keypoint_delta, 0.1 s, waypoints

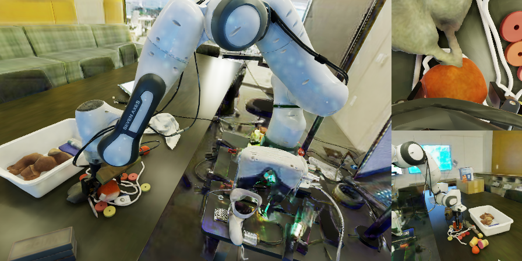R -242 588 475, 3 100 2, 56 -3 83, 88. Camera 622, 7 52 85, 99 -14 0

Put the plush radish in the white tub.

R500505498491497493495502501
